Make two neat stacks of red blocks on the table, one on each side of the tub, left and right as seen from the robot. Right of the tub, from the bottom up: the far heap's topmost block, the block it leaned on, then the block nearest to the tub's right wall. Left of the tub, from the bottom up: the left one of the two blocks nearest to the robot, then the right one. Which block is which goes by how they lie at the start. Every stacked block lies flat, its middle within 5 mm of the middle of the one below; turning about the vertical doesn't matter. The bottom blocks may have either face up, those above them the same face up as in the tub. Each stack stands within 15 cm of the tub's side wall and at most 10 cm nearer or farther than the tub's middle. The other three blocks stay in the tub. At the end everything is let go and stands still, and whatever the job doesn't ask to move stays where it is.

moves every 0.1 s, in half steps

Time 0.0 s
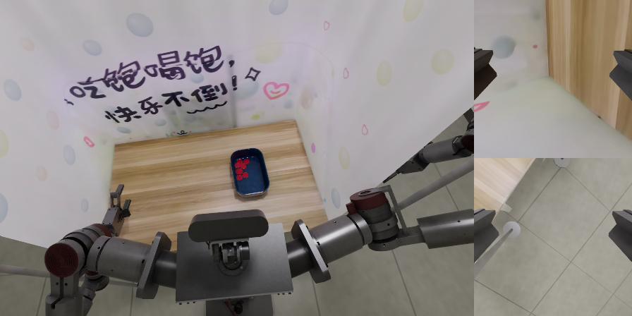C561 R620699348496594533572480567082e666656298 L372764355496537593502593463082e370714211

R509488519503506506500
R517476534507512511500 L502502498
R526442550516520519500 L502502498
R531412559524526526500
R540390547530532529500e498494456 L502502498
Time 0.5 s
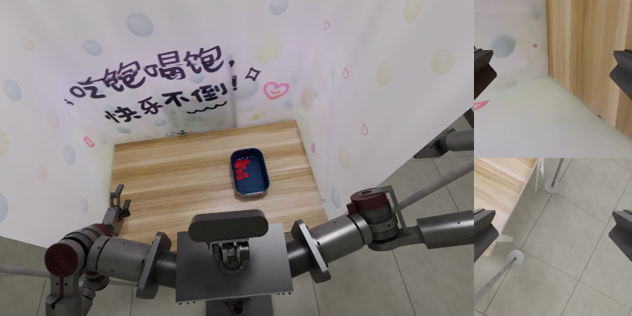C561 R626684359486587547585486551082e667658296 L371764355496537593502593463082e370714211

R545382534534532529500e495488443 L502504498
R551374514536532527500
R552376496534530525500
R554378476536528523500
R553380460536526523500
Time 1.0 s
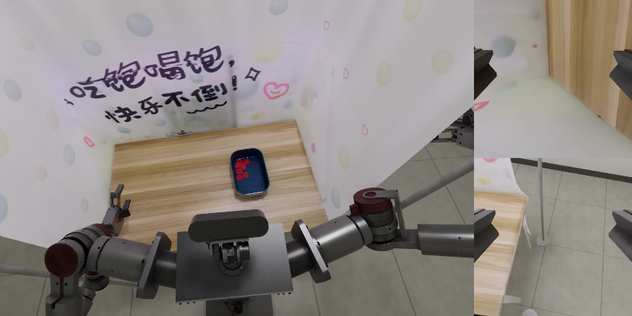C561 R639653360484564575597497523082e665657283 L371764355496537593502593463082e370714211

R553386444536524521500
R550392432536524521500e476500422
R547396420535524519500e471502417
R545400411535524517500
R538406405533524517500
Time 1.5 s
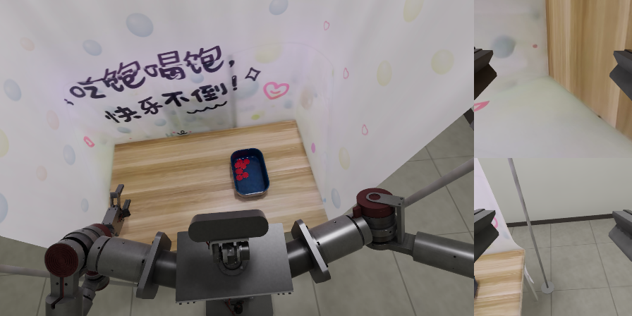C561 R652626342492535593599512504082e659657266 L372764355496537593502593463082e370714211

R532412400531522515500
R523416395531522513500
R513420389531522511500
R495424383530522506500
R481430384528522504500
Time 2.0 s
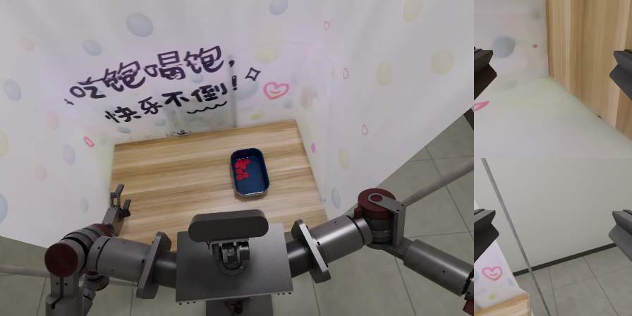C561 R656605314508508599596525491082e647656250 L372764355496537593502593463082e370714211

R459436388524520500500
R441442389524520498500
R418450401520518496500
R401458412517516491500
R380472440511512485500e419500455
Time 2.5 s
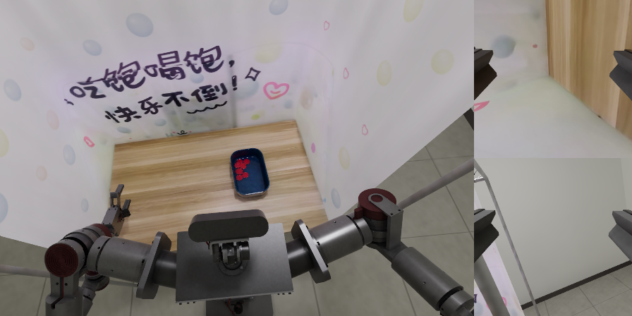C561 R641593290521489597595527483082e631654238 L372764355496537593502593463082e370714211

R369484463507508483500e427504464
R366506493500504480500
R364522513494500477500
R377546532486496477500
R390562543482494478500
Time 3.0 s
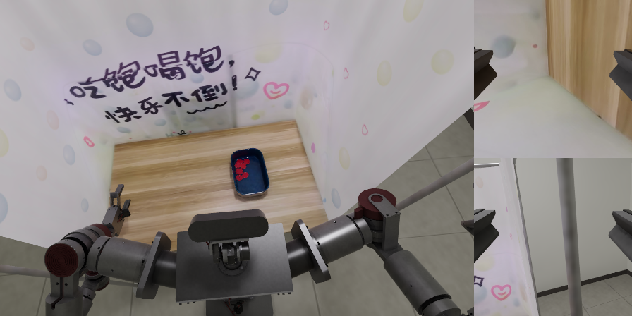C561 R605598291518489598598510483082e618654233 L372764355496537593502593463082e370714211

R406582548476494480500
R420598552472494480500
R444614548465496483500
R462624543463498485500
R482628529461500487500
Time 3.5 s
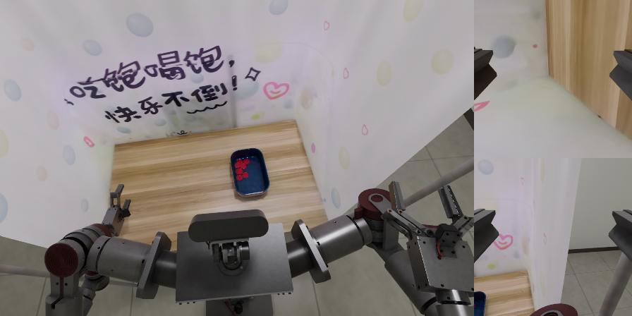C561 R589622301514511598599493487082e619654233 L372764355496537593502593463082e370714211

R495628514459500489500
R503608492462502493500e513482515
R508588477468502495500e507478515
R506558474476502496500
R504540476482502497500
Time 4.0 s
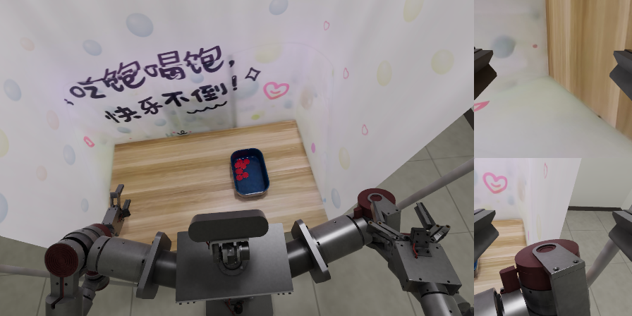C561 R590648299516540590598484490082e622650236 L372764355496537593502593463082e370714211

R501520488492502497500
R500506498
hold
hold
R490502523
R482500547
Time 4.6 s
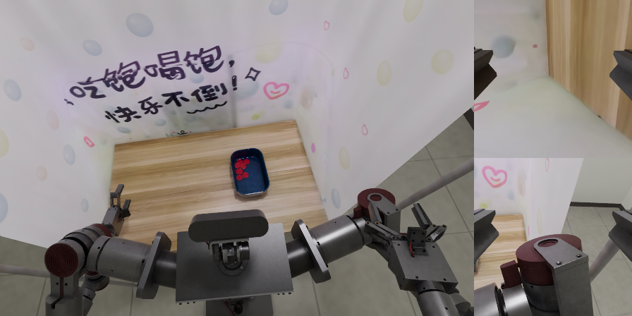C561 R589649299516541590598484490082e622650237 L372764355496537593502593463082e370714211

R475502582
R473504610
R481508607e517456541
R490510594e519454544
R494508568
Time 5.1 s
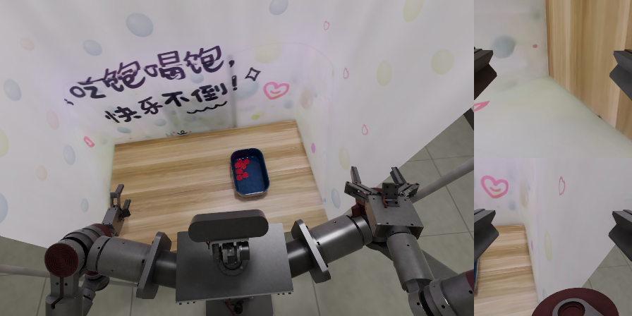C561 R584649323517541590598484489082e624642244 L372764355496537593502593463082e370714211

R498508548
R500506524
R501504508
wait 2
R502502500
R504502500
R504500500
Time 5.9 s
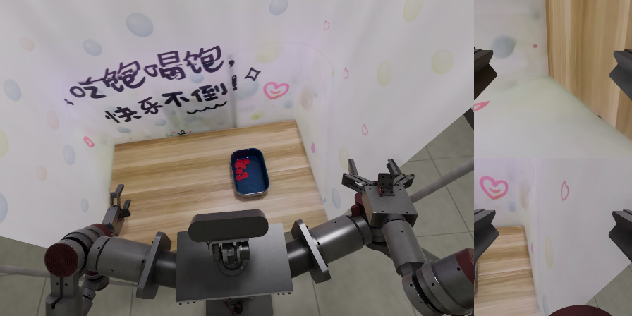C561 R584650329517541590598483489082e626640246 L372764355496537593502593463082e370714211

R506500500
R504502500e509488517
R504502500e510488519
R504502500
R506500500
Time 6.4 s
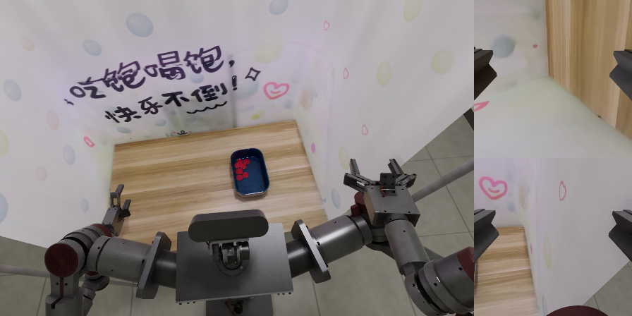C561 R585650329517541590598483489082e627639248 L372764355496537593502593463082e370714211

R506500500
hold
R504500500
R504502500e507492513
R504502500e507492513
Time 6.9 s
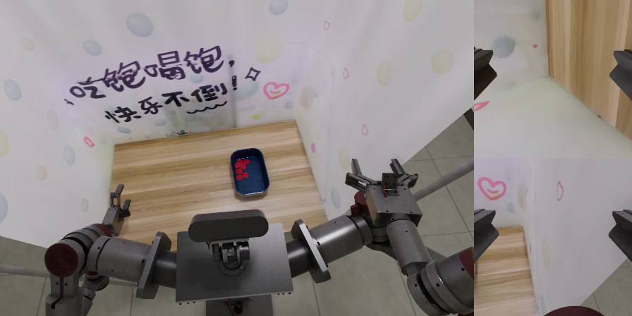C561 R586650329517541590598484489082e628638249 L372764355496537593502593463082e370714211

R504502500
R506500500
R500500500
R500500500
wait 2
R496500500
R490500499
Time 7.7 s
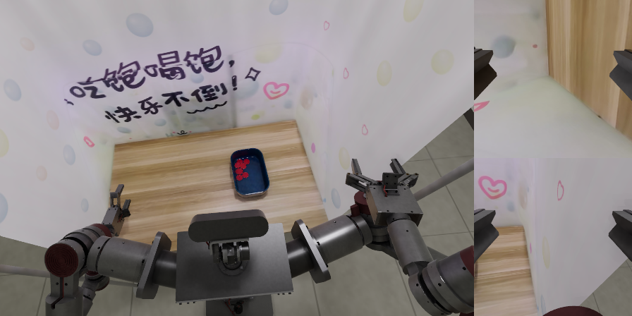C561 R586650330517541590598483490082e629638250 L372764355496537593502593463082e370714211

R488500499
R490500499
R490502497
R492502497
R492500499e497490510
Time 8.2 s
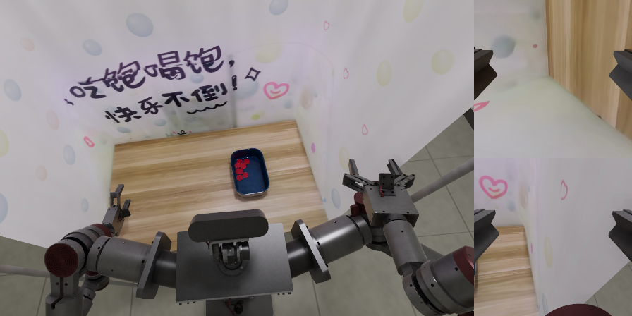C561 R584650329517541589598483489082e627637250 L372764355496537593502593463082e370714211

R492500499e497490512
R492500499
R494500500
R494500500
R494500500
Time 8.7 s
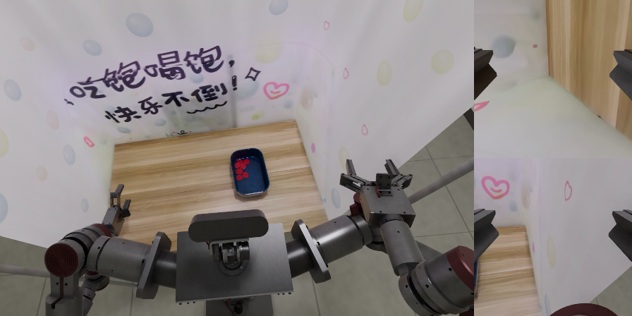C561 R583650329517541589598483489082e626635251 L372764355496537593502593463082e370714211

R494500500
R494502500
R494502500
R494500500e499492510
R494500500e499490510
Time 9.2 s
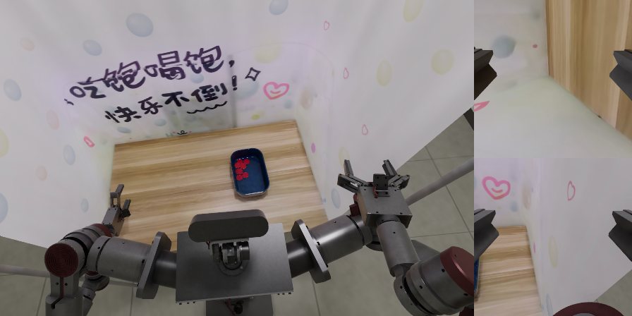C561 R581650329517541589598483489082e625635251 L372764355496537593502593463082e370714211

R494500500
R494500500
R496500500
hold
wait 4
L529502510503504492489
